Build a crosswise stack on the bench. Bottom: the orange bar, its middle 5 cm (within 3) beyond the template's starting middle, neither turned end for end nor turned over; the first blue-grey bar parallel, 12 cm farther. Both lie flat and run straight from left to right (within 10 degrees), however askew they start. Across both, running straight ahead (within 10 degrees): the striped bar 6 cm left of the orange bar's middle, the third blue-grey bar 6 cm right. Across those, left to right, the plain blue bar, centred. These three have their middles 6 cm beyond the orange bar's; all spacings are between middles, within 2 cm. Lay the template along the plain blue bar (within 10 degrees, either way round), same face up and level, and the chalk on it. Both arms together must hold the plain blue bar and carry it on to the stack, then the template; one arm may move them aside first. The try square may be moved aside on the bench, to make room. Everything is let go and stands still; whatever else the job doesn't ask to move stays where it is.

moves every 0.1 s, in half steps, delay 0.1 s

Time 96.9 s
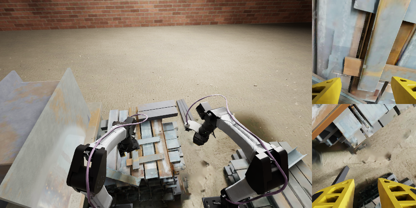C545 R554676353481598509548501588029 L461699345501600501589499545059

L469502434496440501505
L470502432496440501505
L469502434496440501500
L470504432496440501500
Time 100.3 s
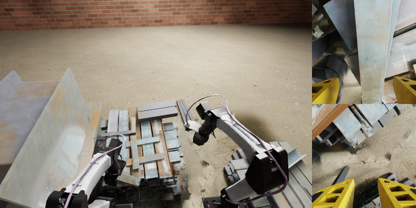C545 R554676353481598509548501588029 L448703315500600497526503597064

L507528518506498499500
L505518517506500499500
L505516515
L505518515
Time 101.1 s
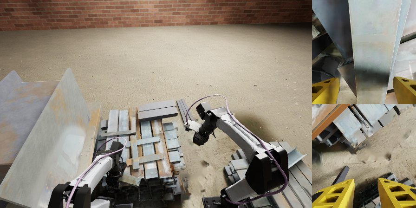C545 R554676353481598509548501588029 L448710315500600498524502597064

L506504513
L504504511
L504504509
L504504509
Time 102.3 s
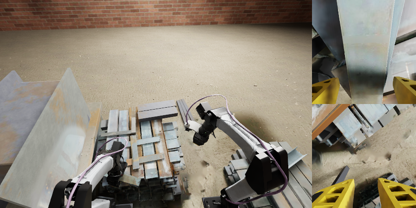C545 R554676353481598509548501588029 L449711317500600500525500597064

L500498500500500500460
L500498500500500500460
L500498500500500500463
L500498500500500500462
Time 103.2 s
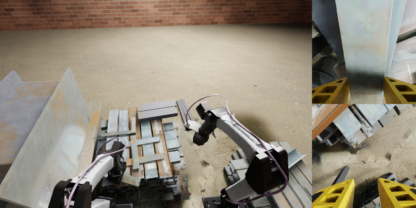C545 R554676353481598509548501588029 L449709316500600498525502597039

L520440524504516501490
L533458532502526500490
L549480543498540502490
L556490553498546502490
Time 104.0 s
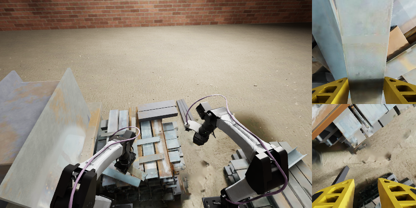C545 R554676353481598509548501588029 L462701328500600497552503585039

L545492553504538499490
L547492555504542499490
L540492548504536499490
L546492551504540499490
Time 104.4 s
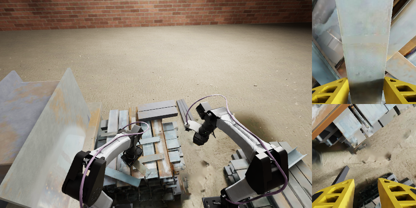C545 R554676353481598509548501588029 L469701335500600498565502576039

L549492554504544499490
L541492546504536499490
L546492549504540499490
L548492549502544500490
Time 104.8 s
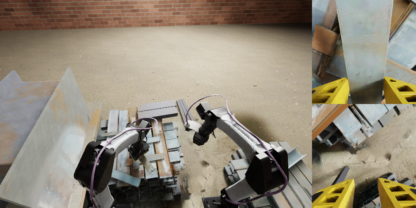C545 R554676353481598509548501588029 L476701342500600499578501563039

L539492544502536500490
L544494549502540498490
L544492549502544500490
L539492544502536500490
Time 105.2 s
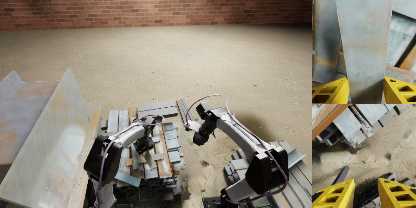C545 R554676353481598509548501588029 L483701349500600499588501548039

L546494547502542500490
L545494545500544500490
L534494539500536500490
L526494527502530500490
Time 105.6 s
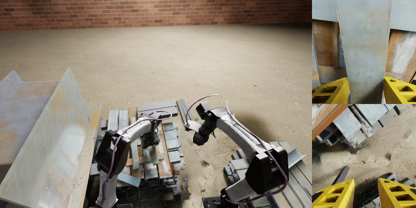C545 R554676353481598509548501588029 L492701359500600500596500528039

L516494515500524502490
L512510512500518502490
L508528512500512500490
L503528507502508500490
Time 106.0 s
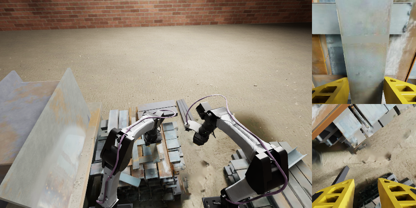C545 R554676353481598509548501588029 L494703360500600498598501521039

L501532506
L501532504
L501532506
L503528509
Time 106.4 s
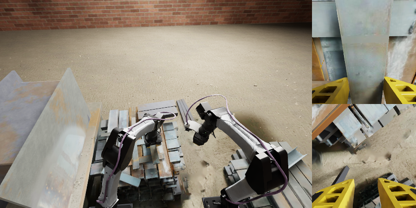C545 R554676353481598509548501588029 L494706359500600498598501520039

L503524509
L503524507
L501526504
L499526504
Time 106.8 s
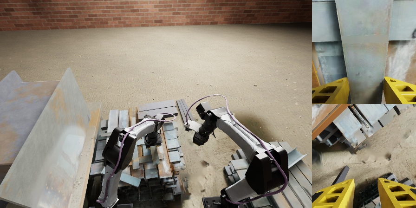C545 R554676353481598509548501588029 L494709360500600499598500520039

L499520504
L501514504
L501508504
L499508504
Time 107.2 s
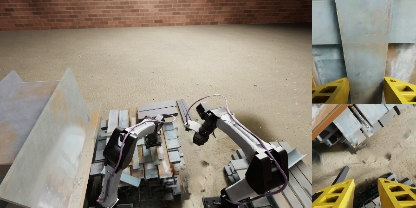C545 R554676353481598509548501588029 L494711360500600499598500520039

L500508502
L500508502
L500506502
L500504502
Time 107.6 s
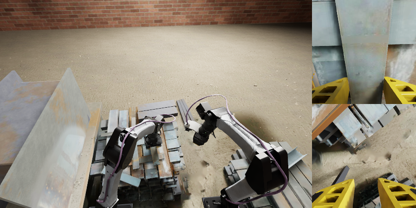C545 R554676353481598509548501588029 L494712360500600500598500519039

hold
hold
hold
L498500500500500502521
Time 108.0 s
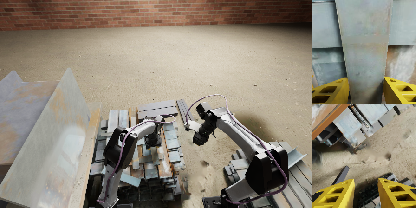C545 R554676353481598509548501588029 L494712360500600500598500518039

L498500500500500500521
L498500500500500500520
hold
hold
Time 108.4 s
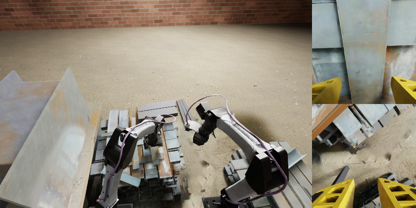C545 R554676353481598509548501588029 L494712360500600500598500518059

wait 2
L498488500
L498476500
R485506493 L498448500
R470510485498498498500 L500420500
R450518473499498496500 L494420499502494498500
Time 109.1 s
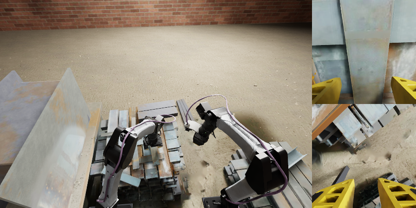C545 R554676353481598509548501588029 L494711360499600498598501518059

R431524463497496493500 L485430495502490498500
R427526463497498493500 L474446485502488498500
R429526465499502494506 L457462478500478498500
R431530467497504493506 L439474469500470500500
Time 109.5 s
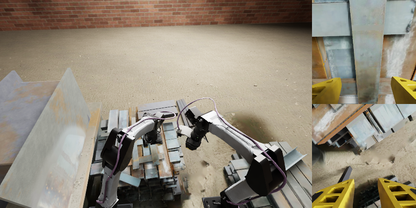C545 R543679347483598506543502590030 L493703359499600499598501519059

R429536465497504493500 L429478465502464498500
R453528477497506493500 L453478481505472497500
R451526477499504494507 L456478486507472495500
R445526476499504494507 L453480488509468496500
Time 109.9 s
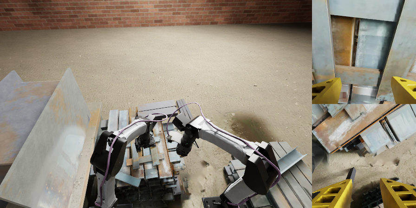C545 R531683341486599504541502591037 L482702353498600497594502533059

R430528469499502494500 L436484474507462497500
R445520478 L454482486507470497500
R444514484503504496508 L455480488509470497500
R436510484505502497508 L452484483509468497500
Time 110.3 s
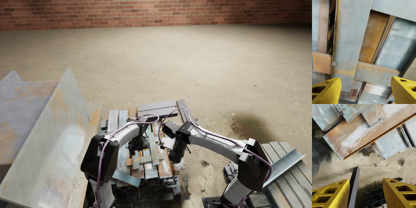C545 R523687335489599501539503592042 L474702349499600497589503545059

R421516478 L436486472507464497500
R440514481 L452484483507472497500
R442514482502502498507 L454484486507472497505
R436512480501502496507 L451488481506470499505
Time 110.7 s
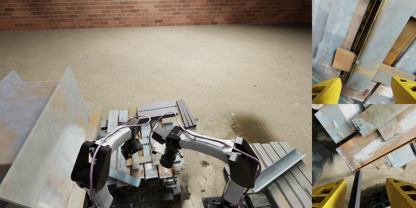C545 R513690331491600501537502593050 L465702344499600497582502558060

R421516474 L436490470504464499500
R444514474501500496500 L453486481504470499500
R450516473501500494508 L454486484506472499500
R441514475501500496508 L449490479504470499500
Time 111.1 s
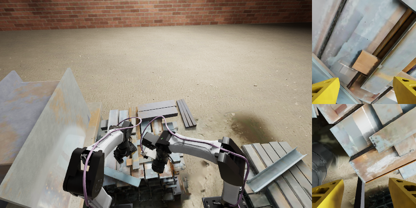C545 R502693326493600500535502594058 L456701340500600498572502570064

R424520470501500494500 L433492466504464499500
R448518470499498494500 L451490477504472499500
R453518469499500492500 L455490478504474499500
R450516471499500492500 L449490477504472499500
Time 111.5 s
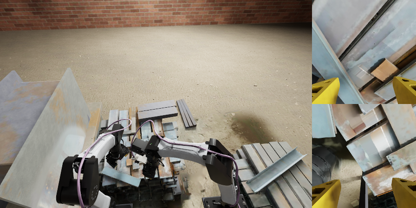C545 R492696322493600500533502594062 L448701336500600498562502579064

R433520468499500492500 L435492466502466498500
R453520469499498492500 L454490475504474499500
R461516469500498490500 L461490477504478501500
R468508474500500490500 L463494477502480500500
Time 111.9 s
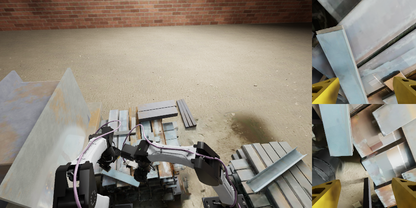C545 R482698318495600499531502595062 L439701332500600499549501587064

R461506477499500492500 L460494475500478500500
R468510474499500492500 L461492477502480500500
R480512476500500490500 L471492481502486500500
R489510482500500490500 L479492482500490500500
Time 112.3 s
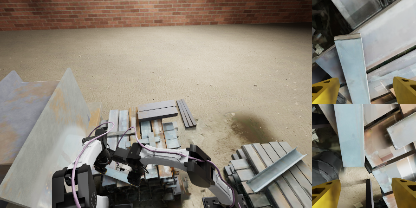C545 R475699315495600499530502595062 L433701329500600499539501592064

R491508484500500490500 L480494484500492500500
R492506486500500490500 L484494485500492500500
R493506484499500492500 L484494485500492500500
R495508485499500492500 L484492485500492500500
